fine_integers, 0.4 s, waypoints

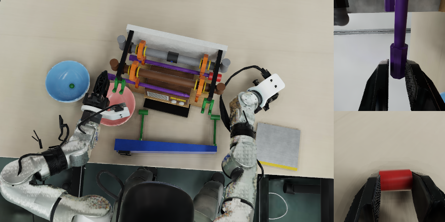R 436 -287 12, 54 -64 -54, -77 -64 0, 31. L 358 195 155, 99 -13 -2, -2 1 -100, 17. Camera 77 -5 940, 26 3 -97, 13 -99 0
43602,-28671,1192,22256,-10379,12089,3141,35775,19541,15492,-11527,13259,-12824,1663

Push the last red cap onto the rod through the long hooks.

42182,-25680,3235,23136,-9393,11826,1888,35778,19542,15495,-11536,13251,-12826,112
